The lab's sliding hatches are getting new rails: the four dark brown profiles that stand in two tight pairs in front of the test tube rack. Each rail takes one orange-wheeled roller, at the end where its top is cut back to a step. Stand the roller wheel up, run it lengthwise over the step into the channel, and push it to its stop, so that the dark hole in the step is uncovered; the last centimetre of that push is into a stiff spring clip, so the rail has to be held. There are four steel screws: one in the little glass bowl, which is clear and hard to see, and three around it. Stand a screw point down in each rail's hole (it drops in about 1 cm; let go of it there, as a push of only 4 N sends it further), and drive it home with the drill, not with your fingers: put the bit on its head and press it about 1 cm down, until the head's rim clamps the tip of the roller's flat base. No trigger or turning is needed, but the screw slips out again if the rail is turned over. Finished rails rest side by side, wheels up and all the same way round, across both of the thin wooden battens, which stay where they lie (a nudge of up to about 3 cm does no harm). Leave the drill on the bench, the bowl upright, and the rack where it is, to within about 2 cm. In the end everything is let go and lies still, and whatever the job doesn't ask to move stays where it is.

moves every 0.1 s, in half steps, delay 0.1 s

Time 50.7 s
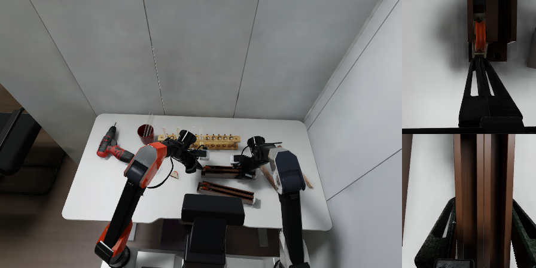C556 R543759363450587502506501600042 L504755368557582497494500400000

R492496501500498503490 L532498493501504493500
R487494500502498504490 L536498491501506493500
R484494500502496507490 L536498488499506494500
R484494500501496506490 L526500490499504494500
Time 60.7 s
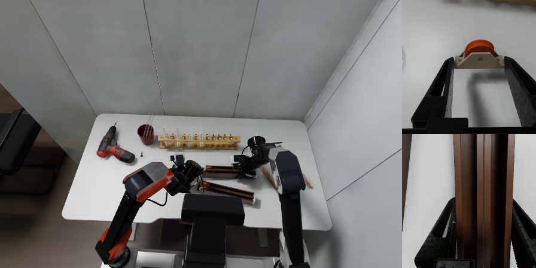C556 R544759363450587503505500600042 L477754374485557581599502517049

L506536492510498500490
L502532494506498502490
L501524496506498502490
L504522495
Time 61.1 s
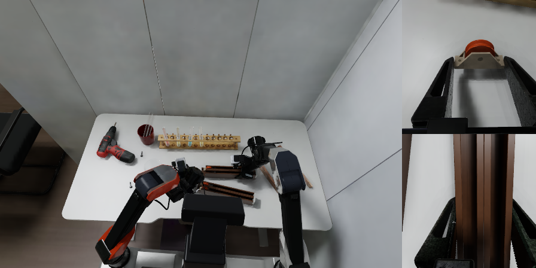C556 R544759363450587503505500600042 L478758374482549585598499521049

L502520494
L503518497
L503514497
L503508497
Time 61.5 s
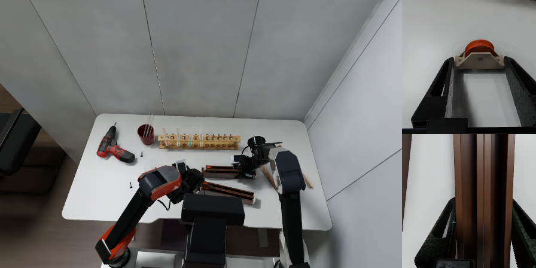C556 R544759363450587503505500600042 L478761374482549585598499521049

L503502497
L503498497
L503498497
L503498497
L503500497
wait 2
L503500497
L503498497
hold
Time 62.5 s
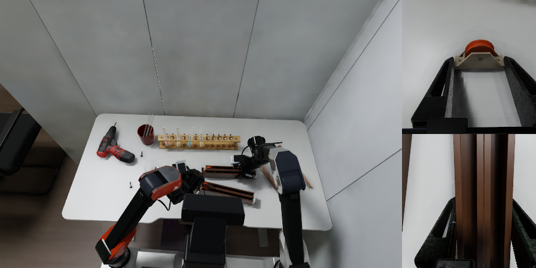C556 R544759363450587503505500600042 L478762373482549585598500521049

hold
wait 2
L501500498500500500514
L500502500500500500513
L500500500501500498511
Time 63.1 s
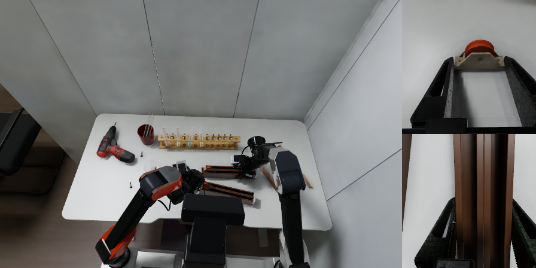C556 R544759363450587503505500600042 L478762373482549585598500520055

hold
hold
hold
hold
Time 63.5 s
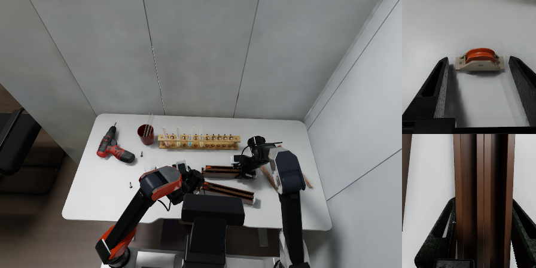C556 R544759363450587503505500600042 L478762373482549586598499520061

L500472500
L500442500
L505440504499512502500
L506454505497524500500
L500474503493532499500
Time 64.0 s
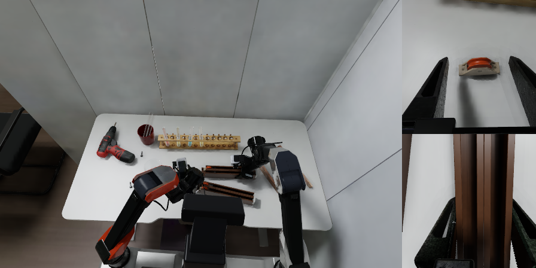C556 R544759363450587503505500600042 L479755373487550586599503514061

L490486502492532504500
L488486505492532504500
L491488505491534505500
L489486507492532504500
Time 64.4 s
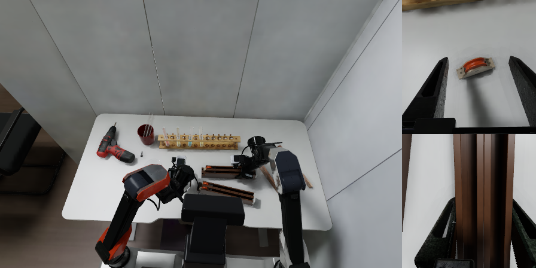C556 R544759363450587503505500600042 L480753372507556582599508486061

L489484507492532504500
L488486508492532504500
L486486507491532505500
L485488506491532505500
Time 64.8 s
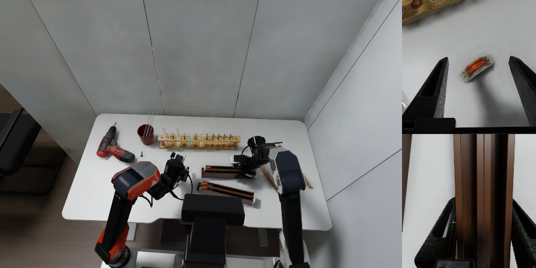C556 R544759363450587503505500600042 L479752372526562574591510460061

L488486508490532502500
L490484509492532504500
L488484511492532504500
L490486509491532505500
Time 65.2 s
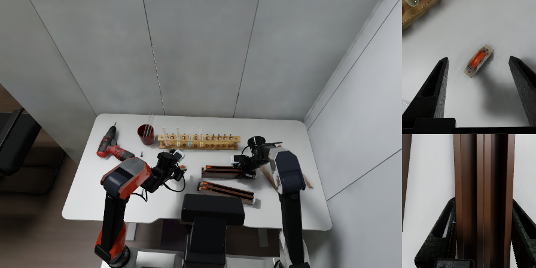C556 R544759363450587503505500600042 L478752371540570559576510436061

L488486511491532505500
L491486511492532504500
L488486511492532504500
L490488509491532505500
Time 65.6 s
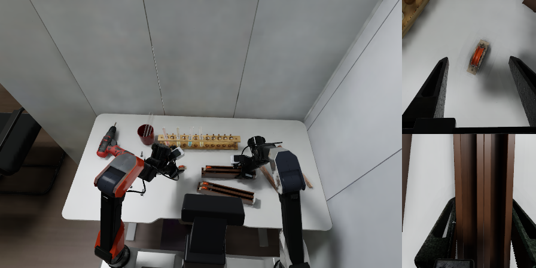C556 R544759363450587503505500600042 L477750371551575542556508418061

L488492511491532505500
L490494509489532504500
L488500508486532507500
L491508508491522505500
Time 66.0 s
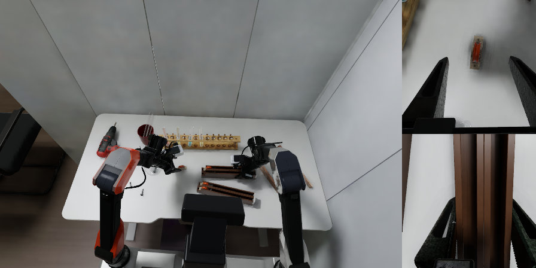C556 R544759363450587503505500600042 L476748371556580523532504405061

L495514509494510501500
L495520503494508501500
L494522501493508502500
L496514505496504502500
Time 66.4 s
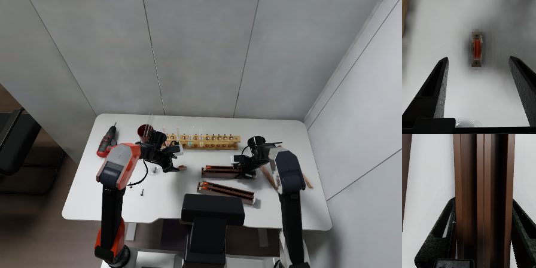C556 R544759363450587503505500600042 L476750371556582514522502402061

L497508503
L497502503
L496500502
L496500502
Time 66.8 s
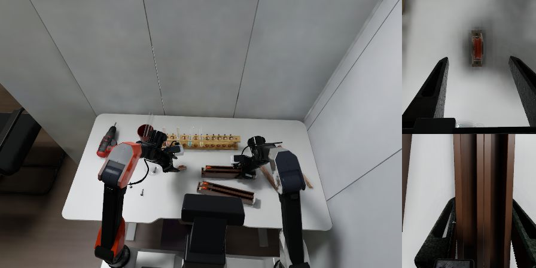C556 R544759363450587502505500600042 L476751372556582512521501402061

L496502502
L496502502
L497500503
L497500503
L496500502
L496502502
L496502502
L496500502
L496500502
L500518500498500499468
L503530500498502499468
L503530500498502499481
L500528497
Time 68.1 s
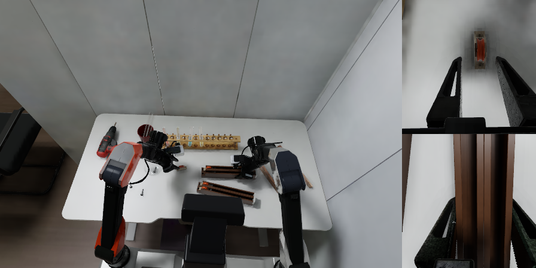C556 R544759363450587502505500600042 L476754372556582513520502402032

L500524497
L500522497
L498520499
L500516500
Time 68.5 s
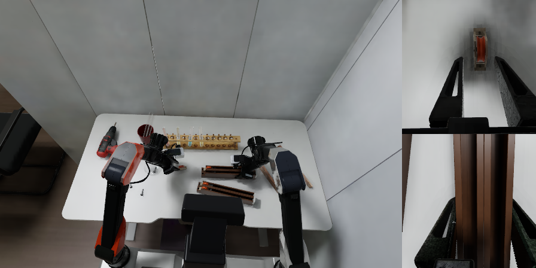C556 R544759363450587502505500600042 L476758372556582513520502402031

L500516500
L498516499
L498514499
L500510497
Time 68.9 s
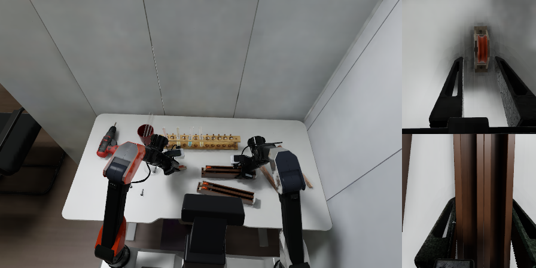C556 R544759363450587502505500600042 L476760372556582512520501402031

L500504500
hold
hold
hold
L500502500498500499469
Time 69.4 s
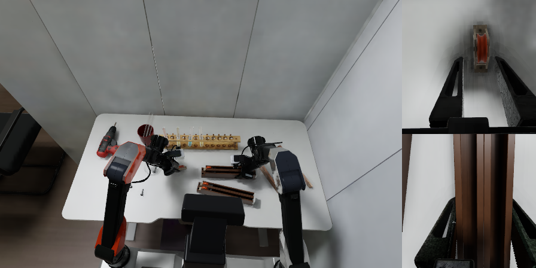C556 R544759363450587502505500600042 L476761372556582512520501402031

L500502500498500499469
L500502500500498500483
L498502499499498502488
L499500502500500500488
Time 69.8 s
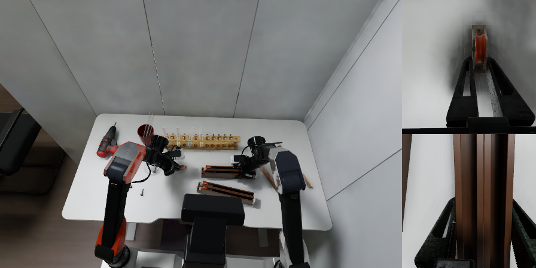C556 R544759363450587502505500600042 L476761372557582512519501402013

L499500502500500500488
L498478499
L498456499
L521448487500510500490
L547444481504520498490
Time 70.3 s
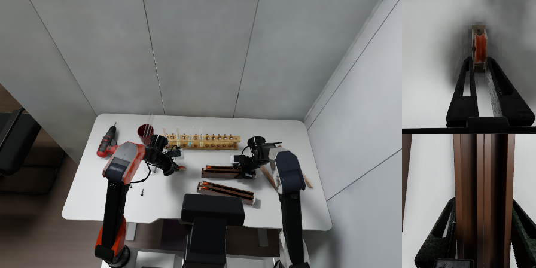C556 R544759363450587502505500600042 L476758370556583509519498402013

L541464482504518498490
L544482479501518498490
L545496477500518500490
L548500477501518498490
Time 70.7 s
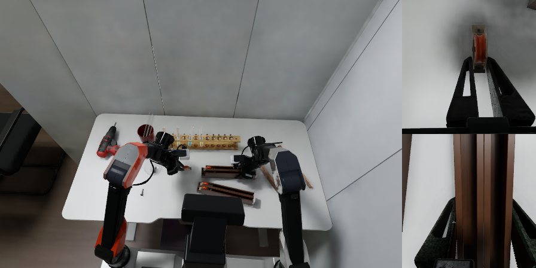C556 R544759363450587502505500600042 L483753367557582504507500400013

L539504478500514500490
L531506487500508500490
L526506493
L522508495500504500490
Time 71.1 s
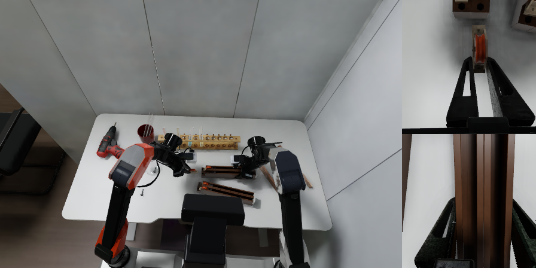C556 R544759363450587502505500600042 L490753364557582499499500400013

L520506498
L517506498
L517506498499502502490
L517506498
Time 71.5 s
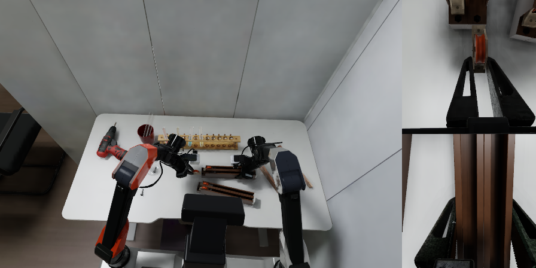C556 R544759363450587502505500600042 L494754363558582498497500400013

L513504500
L507504498
hold
hold
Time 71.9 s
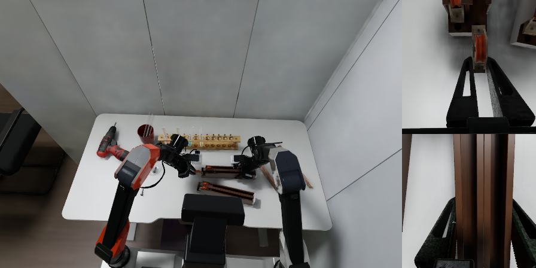C556 R544759363450587502505500600042 L496755363557582498496500400013

hold
L510500500502500501490
L517500501503500505490
L517500501
L514502499
L513504500
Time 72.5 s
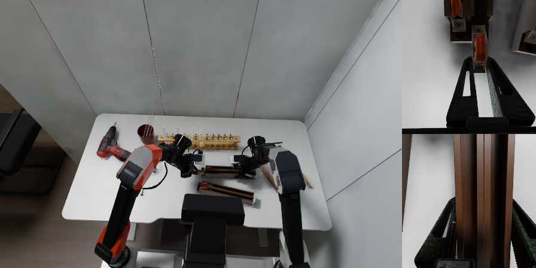C556 R544759363450587502505500600042 L498755363556583499496502400013

L516502500
L520502498
L520502498
L520502498
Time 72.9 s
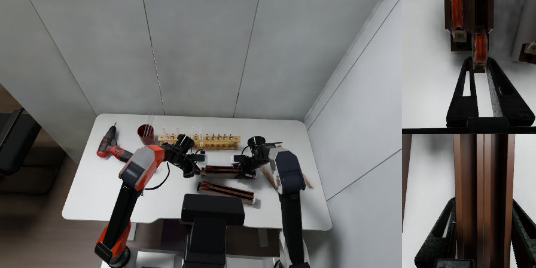C556 R544759363450587502505500600042 L501755363556583499496502400013

L517502498
L517500498
L516502500
L514500499
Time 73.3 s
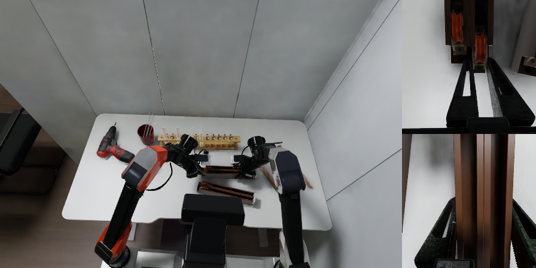C556 R544759363450587502505500600042 L505755363556583499496502400013

L508500499
hold
hold
hold
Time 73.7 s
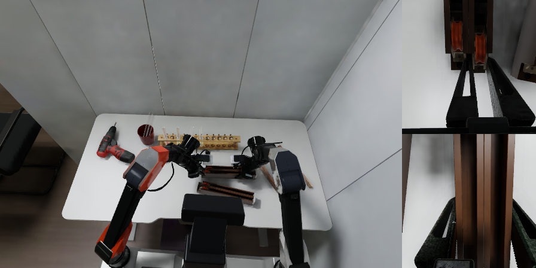C556 R544759363450587502505500600042 L506755363556583499496501400013

hold
L500500500500500500514
L500500500500500500514
L500500500500500500511
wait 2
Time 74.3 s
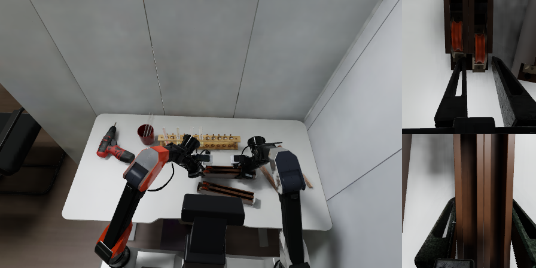C556 R544759363450587502505500600042 L506755363555583499496501400025

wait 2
L492500501
L484498500500502497500
L480496502
L478496505
L482492506500498497500
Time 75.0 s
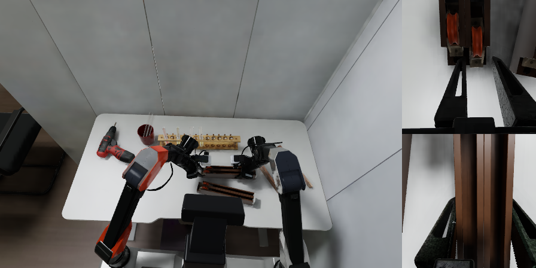C556 R544759363450587502505500600042 L504756362555583498495501400025

L483490504
L483492504499500494500
L488492505
L491494505
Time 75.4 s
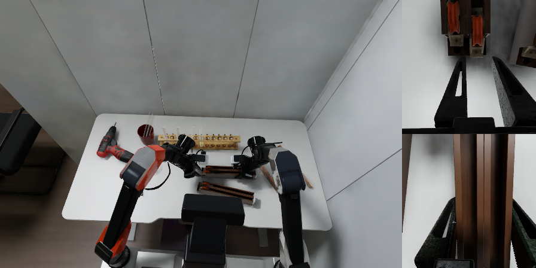C556 R544759363450587502505500600042 L502755362557582497495500400025

L496494502
L499494502
L497494503
L497494503
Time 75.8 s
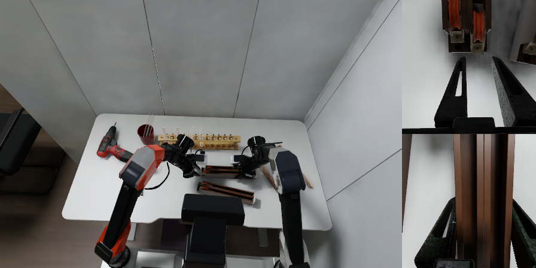C556 R544759363450587502505500600042 L501755363557582497495500400025

L497496503
L497496503
L497494503
L497496503
L497496503
L497494503
L497494503
L497496503501500498474
L497496503501500498474
L497496503501500498487
L497494503
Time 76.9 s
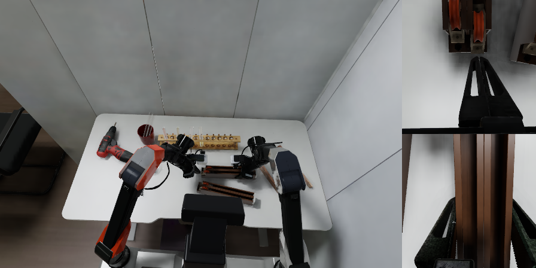C556 R544759363450587502505500600042 L501755363557582497495500400000

L497494503
L499496502
L512502502
L523508501
R498498499 L531506497
R497498500 L534504494500504497500
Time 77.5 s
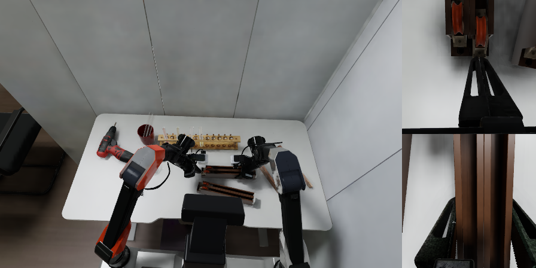C556 R544759363450587502505500600042 L503755363558582498496500400000

R493498499500498503490 L534498494501506496500
R490496500 L534498494499504494500
R486496498501498506490 L536498491501506493500
R483494499502496507490 L533500488502506494500
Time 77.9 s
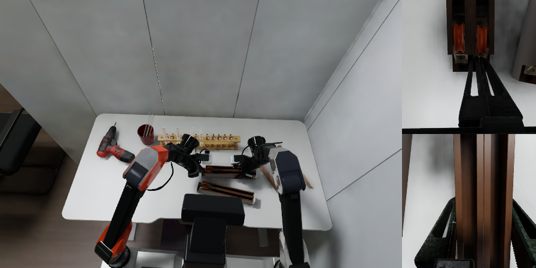C556 R544759363450587502505500600042 L507755363559581498495501400000

R481494497501496506490 L526500490501504496500
R483494499501496506490 L523500491501504496500
R488498498500498503490 L508504494498504499500
R493500499500498500490 L495508496499502502500
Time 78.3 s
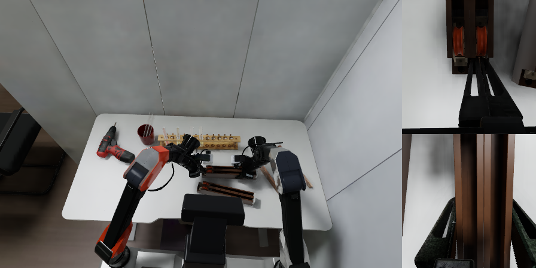C556 R544759363450587502506500600042 L508754363559581498495501400000

R497500497 L493510496497500503500
R496500499 L486506498
R496500499 L482504500
R496500499 L480502499
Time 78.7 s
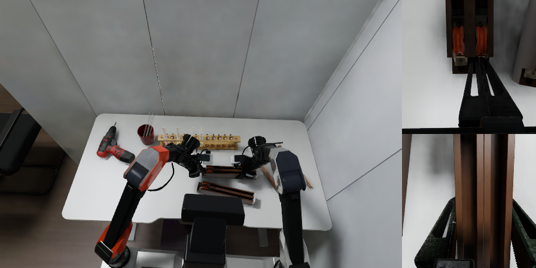C556 R544759363450587502506500600042 L507755363558581498495501400000

L479500501
L480496502
L482494503
R500500500 L485494503500498500500
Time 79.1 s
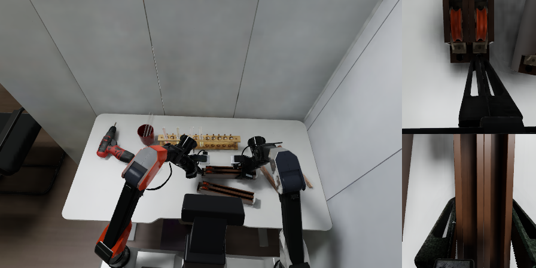C556 R544759363450587502505500600042 L504756363557582497495500400000

L490494502
L496496502
L497496503
L497498503
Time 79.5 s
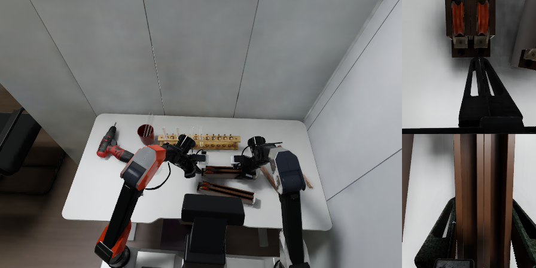C556 R544759363450587502505500600042 L502756363557582497495500400000

hold
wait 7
R500500500500502500524 L476484498503504503516
R500500500500502500524 L450472498503508505516
R503482500500500497520 L430470499507516511512
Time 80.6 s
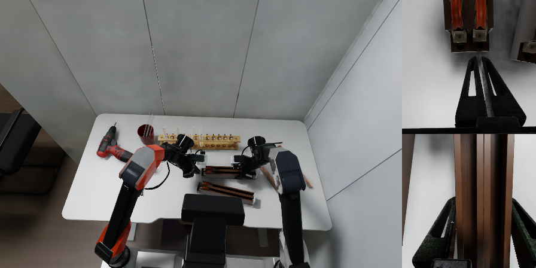C556 R543758363449586502504500600053 L499754362556583497492501400008

R506464499 L424476497511522515500
R506468502 L452488499509514510500
R505470504503502497500 L453490497509514510500
R504468501500504497500 L435494490512524517500
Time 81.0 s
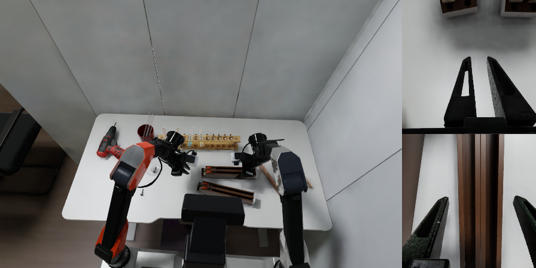C556 R543752363448586502504500600064 L488751362549587495478507403015

R504476501 L448494493507514514500
R501482506503504503500 L450492495508514512500
R497488503502508510500 L437494492513524516500
R500496503501506506500 L448496493507514511500
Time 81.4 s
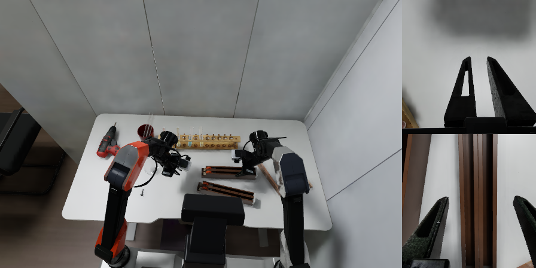C556 R541746364445583504506499600064 L477750360539592495462511408015

R502504501502508510500 L448494493507514511500
R493508505504512517500 L435498490512524517500
R501512498501510508500 L450498492507514514500
R500510497501508511500 L450496492508514512500
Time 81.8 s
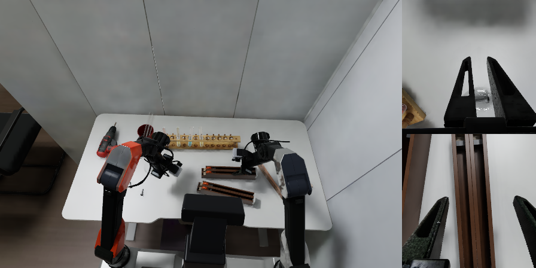C556 R539745365436577509511497599064 L466750359530595496449512415015

R496504499503510518500 L435498490513524516500
R503508497501508511500 L450498492508514512500
R501506493501506511500 L450496495508514512500
R496502492502508520500 L435498493513524516500
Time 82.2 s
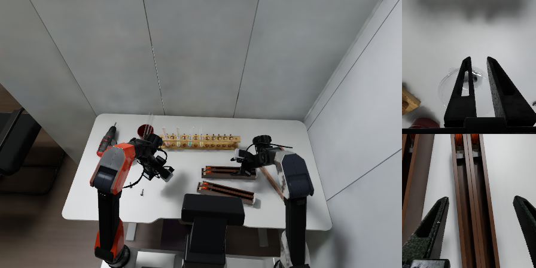C556 R536745365427567514515496599064 L455749357521598498436512424015

R502504491500506513500 L451498493508514512500
R505504488500504513500 L450498492509514510500
R497496487502504520500 L437500492513524516500
R503502487501506511500 L448500491508514512500
